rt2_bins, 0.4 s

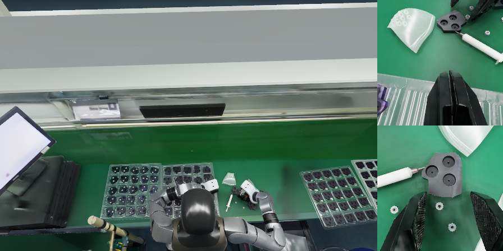R 210 -250 14, 43 46 -78, 71 -70 -2, 42. L 217 -120 47, 13 -77 -63, -98 -18 1, 0. Camera -128 38 1177, 56 -1 -83, -3 -100 -1

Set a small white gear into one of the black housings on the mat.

0 116 125 132 127 129 110 124 128 128 128 128 128 128 255
